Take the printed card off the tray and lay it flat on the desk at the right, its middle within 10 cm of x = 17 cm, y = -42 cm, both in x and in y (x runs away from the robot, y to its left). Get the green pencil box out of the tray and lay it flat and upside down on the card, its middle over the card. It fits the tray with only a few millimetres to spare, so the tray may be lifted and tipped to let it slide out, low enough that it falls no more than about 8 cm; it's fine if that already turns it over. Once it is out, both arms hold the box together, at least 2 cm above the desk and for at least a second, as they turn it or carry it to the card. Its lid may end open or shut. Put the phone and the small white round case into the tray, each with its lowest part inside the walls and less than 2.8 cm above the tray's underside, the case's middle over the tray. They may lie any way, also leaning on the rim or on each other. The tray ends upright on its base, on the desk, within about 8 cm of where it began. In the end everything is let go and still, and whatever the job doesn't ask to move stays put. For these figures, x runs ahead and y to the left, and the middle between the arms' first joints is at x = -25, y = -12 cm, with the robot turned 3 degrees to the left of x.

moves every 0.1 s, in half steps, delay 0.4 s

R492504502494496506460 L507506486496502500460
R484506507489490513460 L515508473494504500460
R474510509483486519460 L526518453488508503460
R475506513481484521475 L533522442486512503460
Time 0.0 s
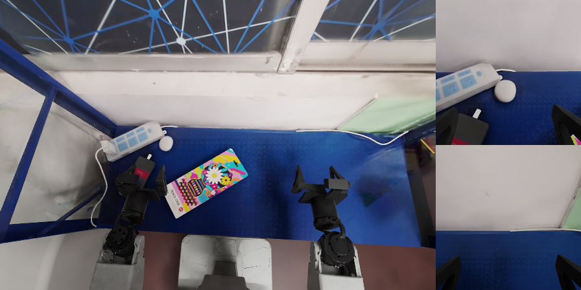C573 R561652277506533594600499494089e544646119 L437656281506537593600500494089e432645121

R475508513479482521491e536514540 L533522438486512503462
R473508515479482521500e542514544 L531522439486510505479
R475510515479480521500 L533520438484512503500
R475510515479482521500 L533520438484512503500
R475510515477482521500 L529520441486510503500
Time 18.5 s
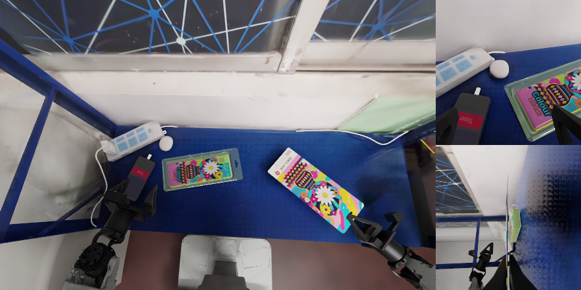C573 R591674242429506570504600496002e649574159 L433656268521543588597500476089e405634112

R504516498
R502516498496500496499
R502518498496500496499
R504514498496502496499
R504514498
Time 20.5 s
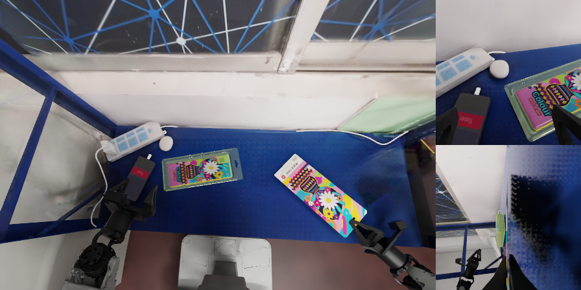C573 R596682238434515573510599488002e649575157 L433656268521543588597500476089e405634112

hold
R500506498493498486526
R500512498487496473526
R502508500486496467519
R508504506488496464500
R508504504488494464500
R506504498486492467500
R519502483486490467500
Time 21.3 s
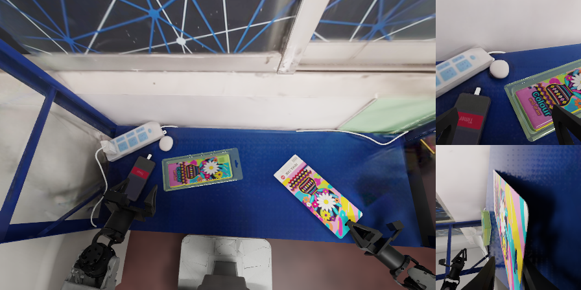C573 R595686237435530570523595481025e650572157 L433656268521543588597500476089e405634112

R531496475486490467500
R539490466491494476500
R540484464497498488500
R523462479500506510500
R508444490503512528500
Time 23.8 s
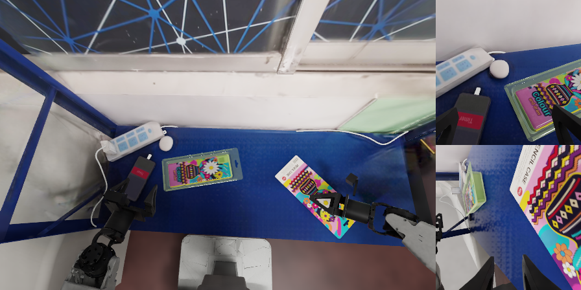C573 R565677256417546533544589487026e648580166 L433656268521543588597500476089e405634112

R450492540502486504500
R444494551502484504500
R452492538502488506500
R450492536500488506500
R448496538500484504500
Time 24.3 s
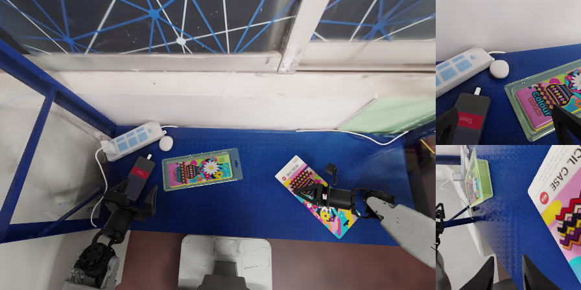C573 R553679262412544519543590491026e642593173 L433656268521543588597500476089e405634112

R442496549500484506500
R450490536502490506500
R447488534502488506500e475510557
R450494536500484506500e469508571
R446498548500482504500e458512584
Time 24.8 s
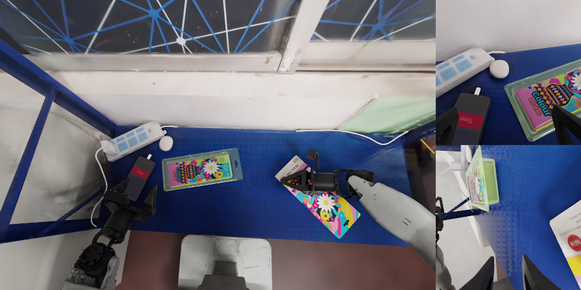C573 R542679271410542507542591496026e635603183 L433656268521543588597500476089e405634112

R446482552502486506500e463508572
R448472546504490508500
R461484532502490506500
R477502525500492500500e480490549
R477504515498494500500e486482547
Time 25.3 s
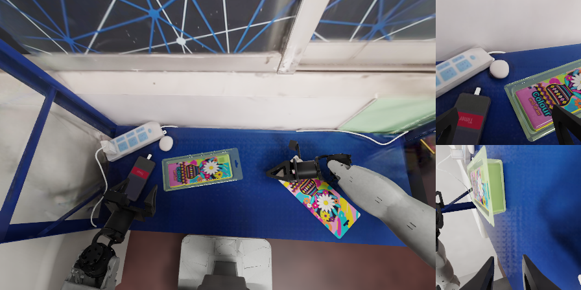C573 R530680278408539496539592500026e628608196 L433656268521543588597500476089e405634112

R479490521500494502500
R481478531504496506500
R483482525504498504500
R486496511500498502500e496474536
R486500505498496502500e496468540
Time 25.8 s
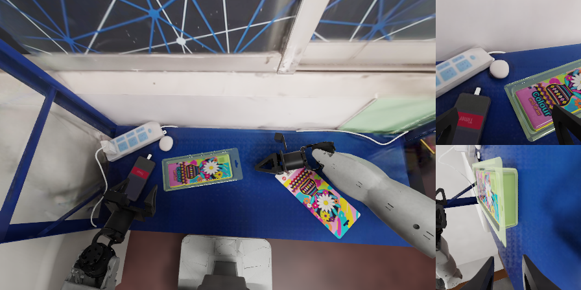C573 R522680282408537488537593502026e622608207 L433656268521543588597500476089e405634112

R489496515e492470542
R491480528
R493474524504500504500
R498492506
hold
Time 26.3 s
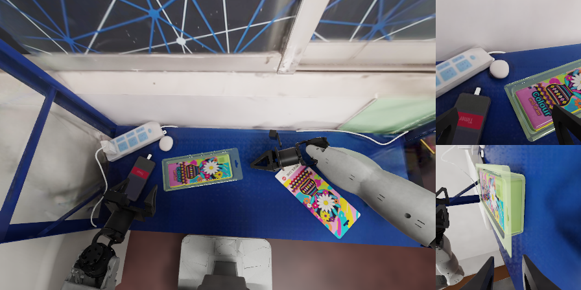C573 R518680283408535485535594502026e619605214 L433656268521543588597500476089e405634112

R500502498
hold
hold
hold
R494510498
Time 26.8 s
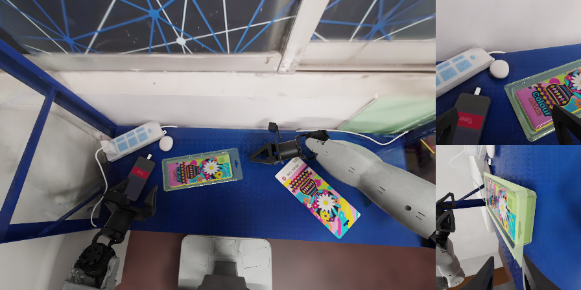C573 R517676289407534486534594505026e619603217 L433656268521543588597500476090e405634112

R486522499
R478536495
R472544491
R478528493e483506515
R474514495e489502513
R472502501
R470492509
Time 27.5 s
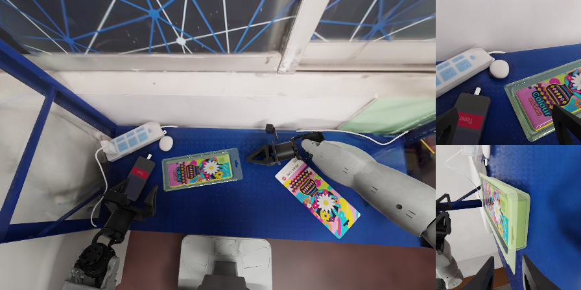C573 R515681288407534486534594505026e616605219 L433656268521543588597500476090e405634112

R474498503
R482500499
R486498499
R486500499
R484500499
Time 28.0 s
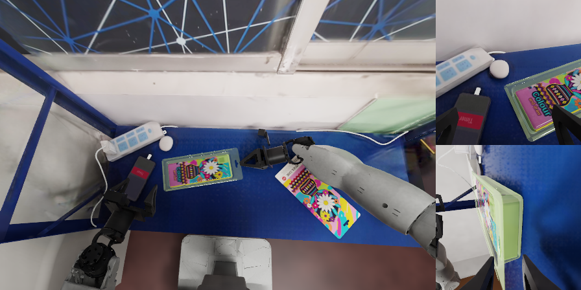C573 R509685286407534485534594504026e613607220 L433656268521543588597500476090e405634112

R482500499
R480498497
R488498499
R496498500
hold
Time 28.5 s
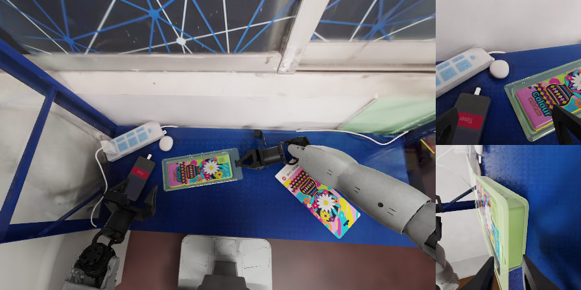C573 R506685286407534485534594504026e611608221 L433656268521543588597500476090e405634112

hold
hold
R500498502502500500474
R500496500500500500474
R498484500498500508487
R500476500499500514493
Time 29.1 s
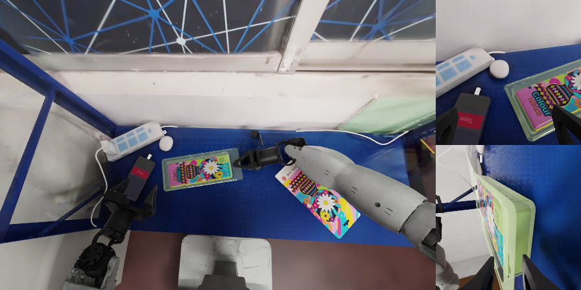C573 R504685285407534485534594505026e610609222 L433656268521543588597500476090e405634112

R502464498497500524494
R508460498495500530500
R518466503505500530500
R524466507515502527500
R529468517525506523500
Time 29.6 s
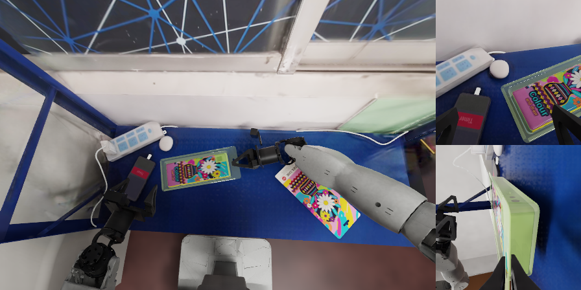C573 R502679286404523485523597503005e610609221 L433656268522543588597500476090e405634112

R533476519533508515500
R537484522537508510499
R541484518535508510499
R539488516534508508499
R539488516536508508499
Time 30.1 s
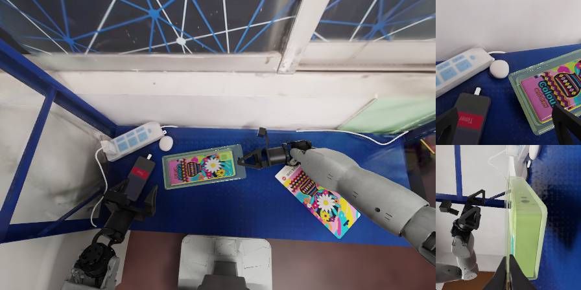C573 R506674285401506486504599512002e611610219 L433656268522543588597500476090e405634112

R539490516536508506499
R539492516536508506499
R539492514536506504499e507510480
R537496514536506504499e505512480
R537498512536508504499
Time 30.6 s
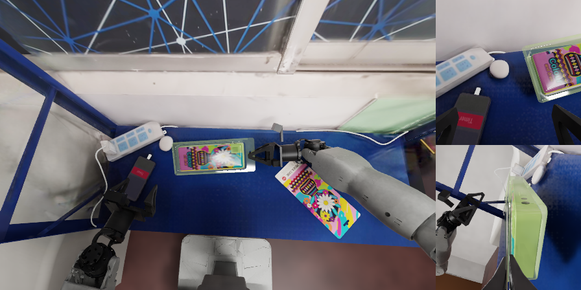C573 R516672291400504496501588547002e615609216 L433656268522543588597500476090e405634112

R537504510534508502499
R535500510532508503499
R531498511528506503499
R524498509522504501499
R512492507514500501499
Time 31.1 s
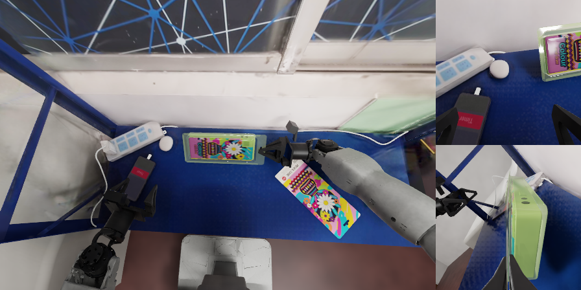C573 R525673295400502504504568573002e617611212 L433656268522543588597500476090e405634112

R510492506512500501499
R510492506514502503499
R512492507516502503499
R514496505514502501499
R514496505514502501499
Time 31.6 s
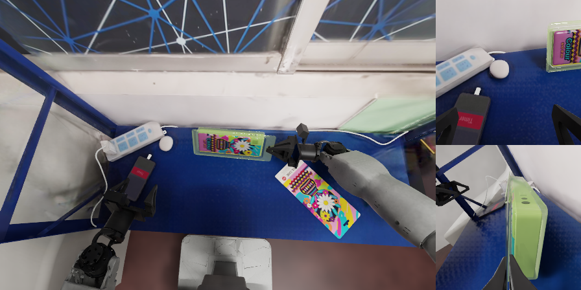C573 R532675297400502509509554584002e618611209 L433656268522543588597500476090e405634112

R508494506512502501499
R504494504546500496499
R500492500584500492499
R500490502598500492499e491522482
R500492502602502489499e489530474
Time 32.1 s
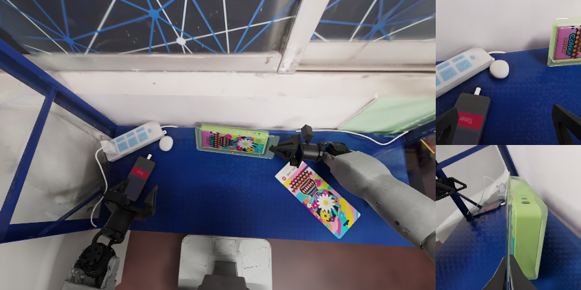C573 R534675298401500512511543590002e618612208 L433656268522543588597500476090e405634112

R498498500598504492499
R468486497566494499499
R503520478574502493499e241730360
R497516486562502495499e240710384
R513528483550508494499e267680392
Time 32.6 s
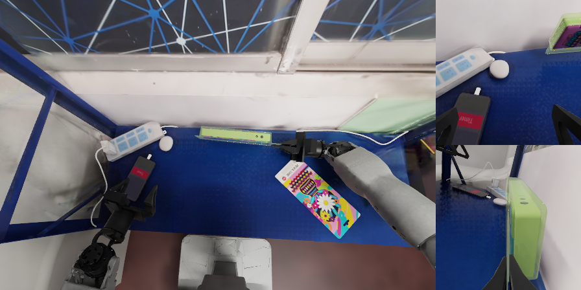C573 R536673301401500512512477596002e617614206 L433656268522543588597500476090e405634112

R537548478538514490499e299652399
R555566470526516489499e333622403
R560578463516516489499e366596414
R552574464508516492499e399572430
R537560468502512494499e430548449
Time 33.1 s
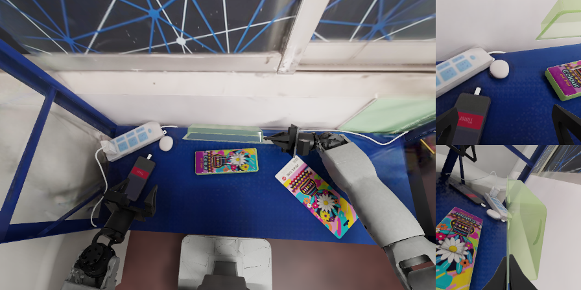C573 R527664304400494505507447584002e601632200 L433656268522543588597500476090e405634112

R511542473e461526470
R489520484
R490502496
R496494504
R500494504
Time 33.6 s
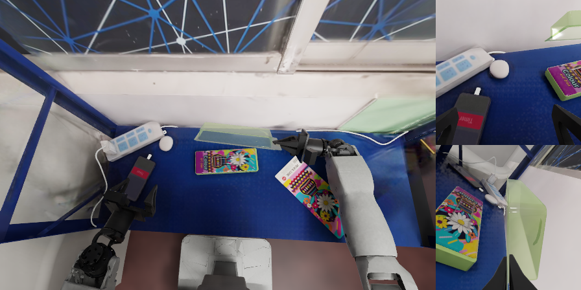C573 R536670302401498513511438578002e584644190 L433656268522543588597500476090e405634112

R502498502
hold
hold
hold
R500490500490500502499
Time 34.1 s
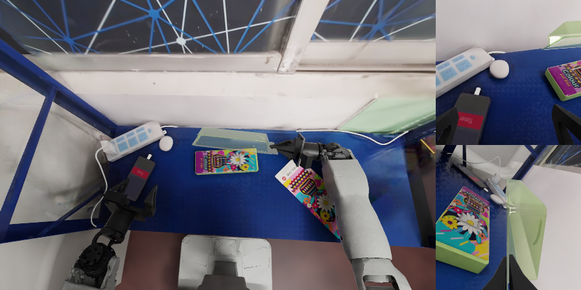C573 R534674299401499512510439579002e582646188 L433656268522543588597500476090e405634112

R500478500480500503499
R500464500470498503499
R500458498466498504499
R498468492464500506499
R493478484462500506499
R489494476460498504499
R487502475460498504499e527494479
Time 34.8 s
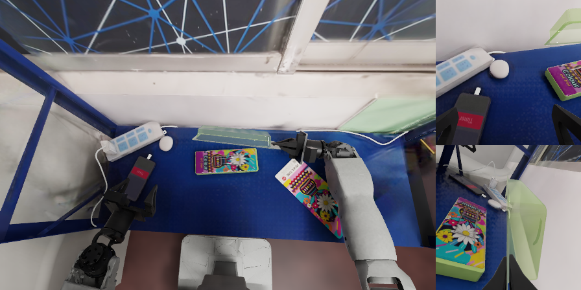C573 R535668300401498512511453587002e584645187 L433656268522543588597500476090e405634112

R487500477462500506499e527494479
R493500476462500504499
R493500476460500504499
R489500476460498504499
R487500475462498506499
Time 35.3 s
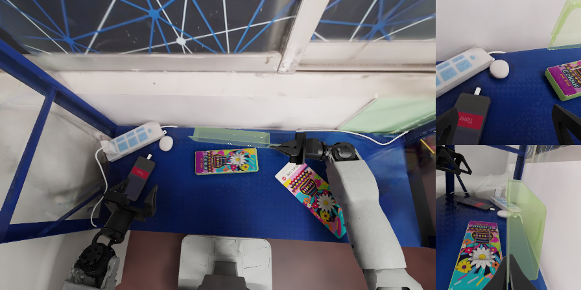C573 R532664296401498511511486598002e589644183 L433656268522543588597500476090e405634112

R485502475462500506499
R485502473460500504499
R485504471460498504499
R485504469462498504499
R482504467462498504499
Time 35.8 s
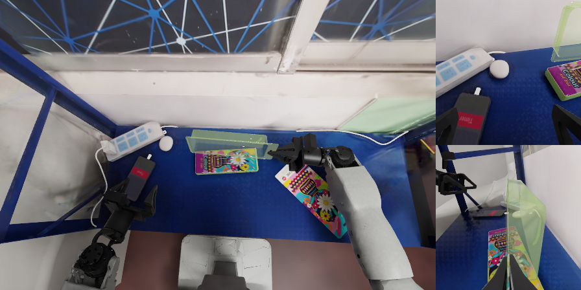C573 R530663291401498511511518598002e592643179 L433656268522543588597500476090e405634112

R478506461460498504499
R476508457460496502499
R474510453462496502499
R474510451462496502499
R474512449460496502499
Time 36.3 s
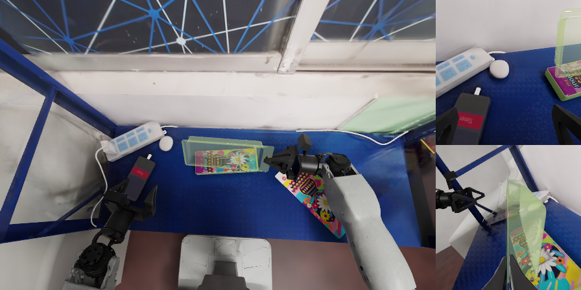C573 R526663284401499511509554584002e594643172 L433656268522543588597500476090e405634112

R474512449460496502499
R472510451460496502499
R472510451462496504499
R470508449462496504499e511494471
R470508451460496504499e521488477
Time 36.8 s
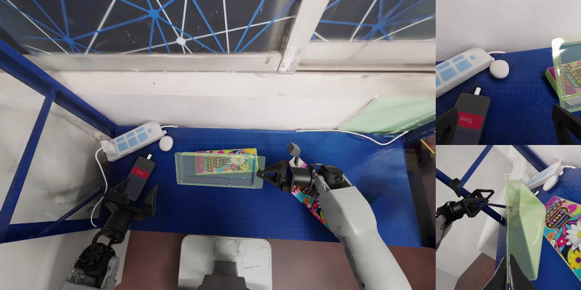C573 R520665273400501508506580560002e594644164 L433656268522543588597500476090e405634112

R478512447460494500499
R482510455462496500499
R488522456466494498499e577454519
R495526472474496495499e555464524
R499522486482498495499
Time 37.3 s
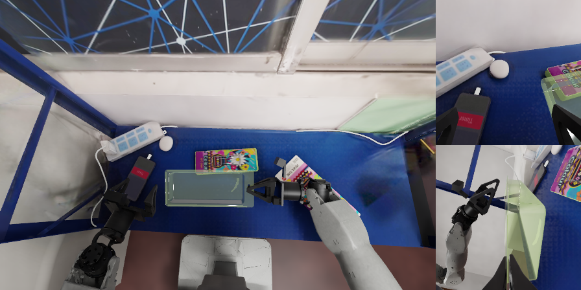C573 R512667262400500505502596528002e596643158 L433656268522543588597500476090e405634112

R500518498490500496499
R498522498e521484523
R498522500498500498499e527480531
R506516504500500494499
R513508515
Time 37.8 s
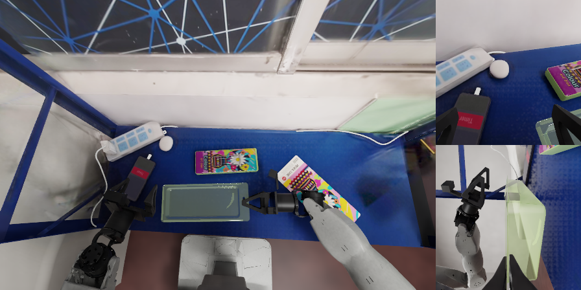C573 R509673253400503502503600503002e608635160 L433656268522543588597500476090e405634112

R504510508498500498499e521482529
R498514502e526478535
R504510504
R511498518
R504496508e508492510
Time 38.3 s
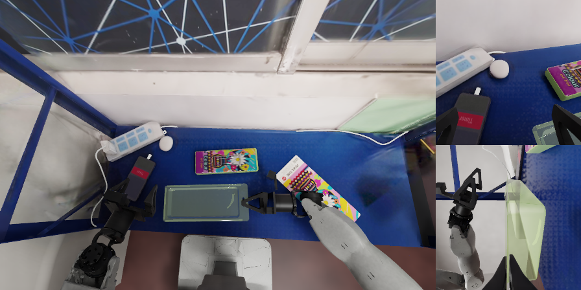C573 R508677252400505502505600501002e612633164 L433656268522543588597500476090e405634112

Re508492506
hold
hold
hold
hold
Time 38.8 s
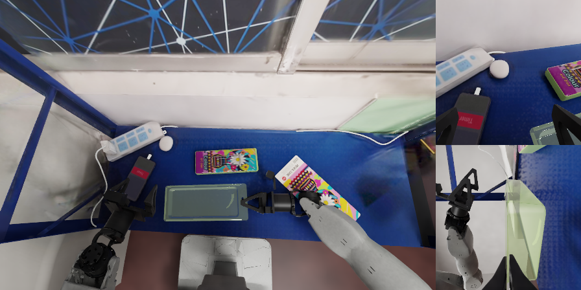C573 R508680253400507501507600500002e615630169 L433656268522543588597500476090e405634112

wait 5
L500502502500502502500e500502502
L498508508498504506500e504508510
L493516518494508508500e511518522
L485526529493510512500e518528535
L478532537491510514500e524534547
L478538539487510515500e529538555
L472542541483510513500e531540561
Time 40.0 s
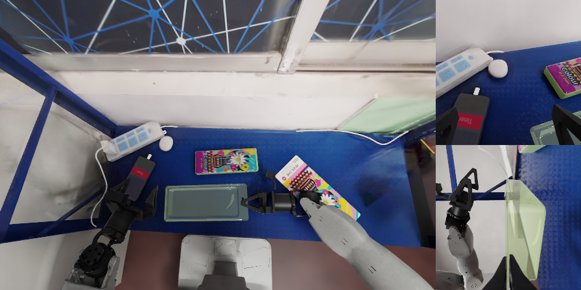C573 R508679253400506501506600500002e615630169 L433657268523544587596502473090e405635113

L468542541480508511500e533540567
L464542540478504509500e533538571
L468540536476502507500e533534571
L469536531476500503500e533530571
L471528529478498501500e531526567
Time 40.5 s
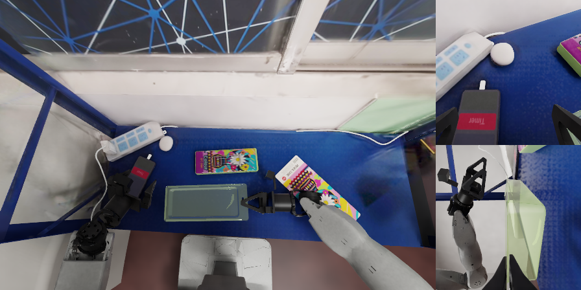C573 R508679253400506501506600500002e615630169 L427667275526558577592510462090e410643124

L477522525480498499500e527522561
L485518521484498497500e522516551
L489512517488496497500e518512539
L493508512492496496500e511508526
L498502508e507504512
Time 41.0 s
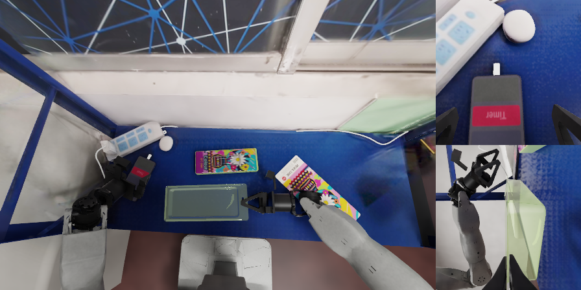C573 R508679253400506501506600500002e615630169 L419677281524575562591505458090e417650140

hold
hold
hold
hold
hold
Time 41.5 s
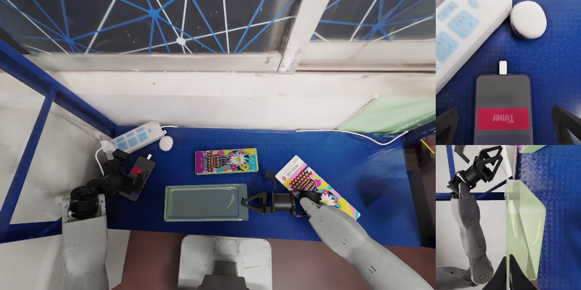C573 R508679253400506501506600500002e615629169 L417680283525579556591500459090e420652147

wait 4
R500510500500500490526 L500514504
R500518500499500482526 L502526510500502500500
R502522498501500474519e527474519 L505540514
R506522498501500470500e533466525 L503546518e537508516
R532510505501498474500 L507546512e543508514
R551498512501500486500 L514542505
R556494503502500494500 L508524500
R554494498e542452510 L500510498
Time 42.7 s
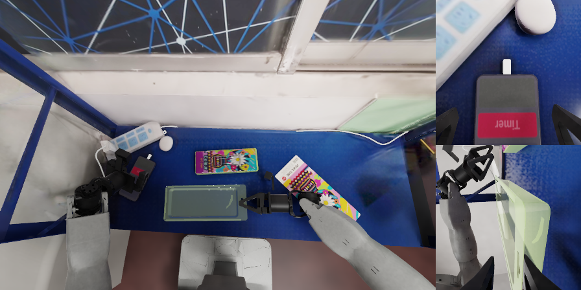C573 R507684251402519501519598498026e617627170 L416686285524580555591500459090e422653149

R538496496e537456516 L498504500e518502503
R526484505 Le522502505
R513468513 L496500502
R502470504 L506500500
R504482498e519474511 L504500498
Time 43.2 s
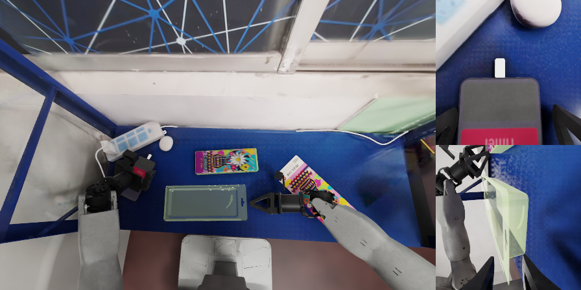C573 R517684251404528501528596498026e625619173 L418692286526579555591499459090e429654150

R506488498e519472515
R510484504 Le522502505
R510482510 Le526502507
R506484504 L504500502
R504492500
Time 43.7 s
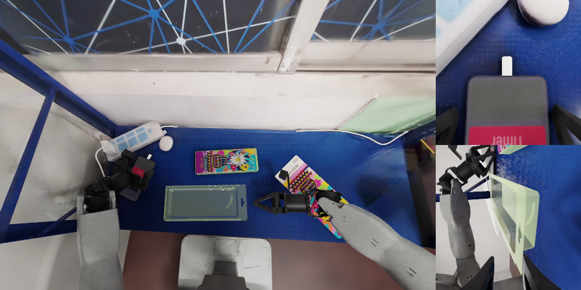C573 R519678251404527501527596499026e630613175 L417692286525579556591500459090e430654151

Re510484510
Re509486512
R504498504
R502498504
hold
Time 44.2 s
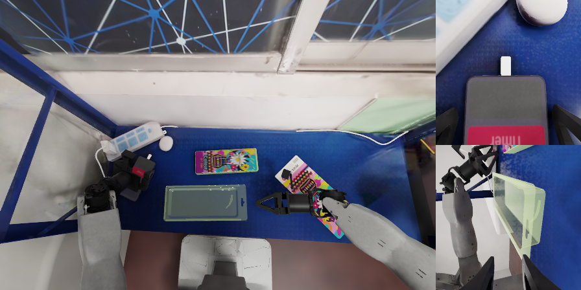C573 R520675252404527501527596499026e632610176 L417692286525579556591500459090e433654151

hold
hold
hold
L500500498500500500460
L500500500500500500460
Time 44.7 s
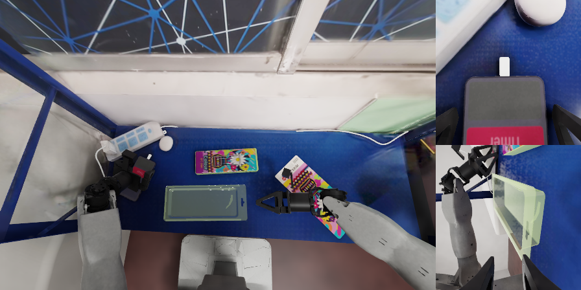C573 R521675253404528501528596500026e633608177 L417692286525579556591500459090e433654152

L500500500500500500460
L500500500500500500460
L500500500500500500460
L500484500
L500470498
L522444489500510500490
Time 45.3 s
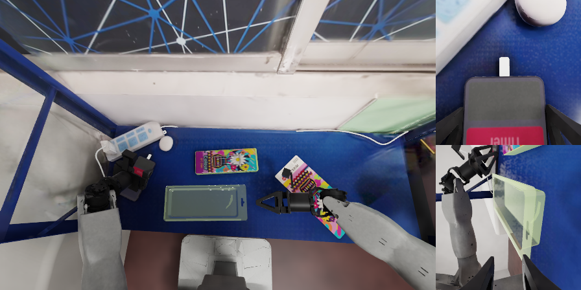C573 R520674253404528501528596500026e633608177 L417692286525579556591500459076e433654152

L541420484504520502490
L553426478504528502490e479496485
L547448474502528504490e487496487
L543466476502522504490
L559478471502526500490
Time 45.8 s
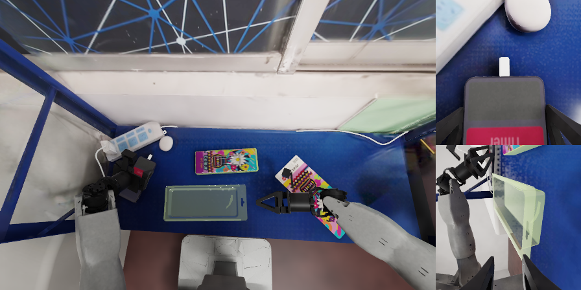C573 R521675253404528501528596500026e633608177 L421686285529579554590498455076e432654151

L565488467502532500490
L543494476502524500490e499498488
L541494476502524500490e506498492
L555494473504526500490
L557492475502526498490
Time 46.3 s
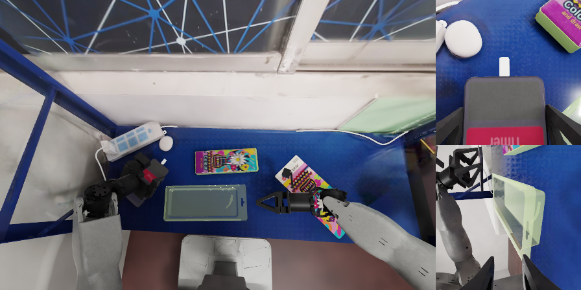C573 R521674253404528501528596500026e633608177 L436677278541579546576498436076e428653148

L555494471502526500490
L551496472502528502490
L541494476502524502490
L549494474502526500490
L557492471504528500490
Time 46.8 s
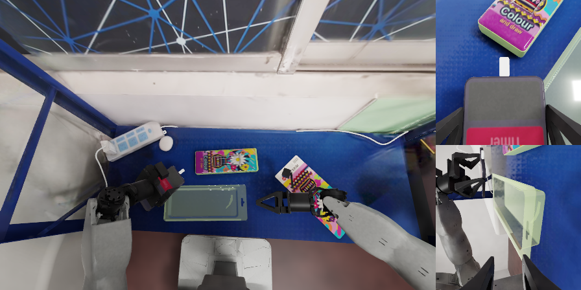C573 R521674253404528501528596500026e633608177 L450677271551578536560498420076e427653145

L549492476502524500490
L549494476502526498490
L555494473504530500490
L545492482504524500490
L549492480502524500490
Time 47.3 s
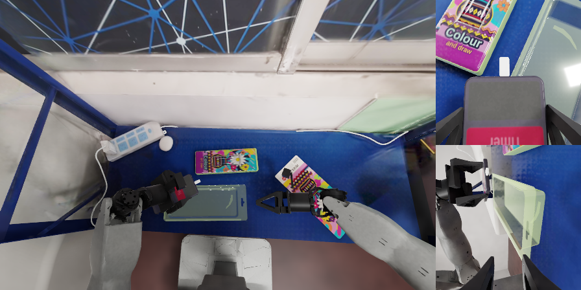C573 R521674253404528501528596500026e633608177 L464677264558578524540498408076e423652145

L549494480502526500490e463498524
L547494480504524500490e457496528
L531500487504520494490
L520506493504514490490
L522508493501512488490
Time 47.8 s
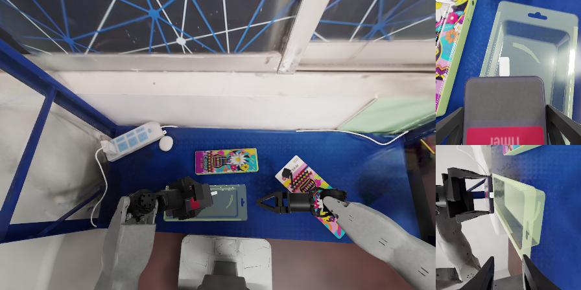C573 R521674253404528501528596500026e633608177 L475677258563577512521498402076e421652146

L518508493502508492490e488498505
L516506497503504488490e488498501
L506508500503504486490
L494512502501500488490
L494514502499498488490
